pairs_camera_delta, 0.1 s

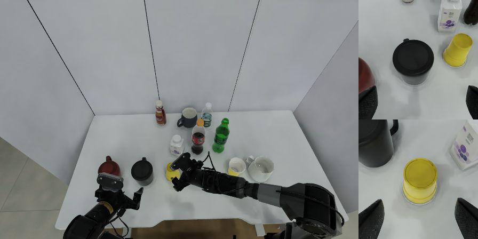R 5 218 757, -44 14 89, 69 -57 44, 75. L -180 238 647, 22 -13 97, 96 20 -19, 93. Camera 844, -2 -63 -78

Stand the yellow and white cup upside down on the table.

R: position x=+3 y=-3 z=-5 rotation rx=+0.1 ry=+0.0 rz=-0.1 grip=+1 | L: position x=+0 y=+0 z=+0 rotation rx=+0.0 ry=-0.1 rz=-0.1 grip=+1
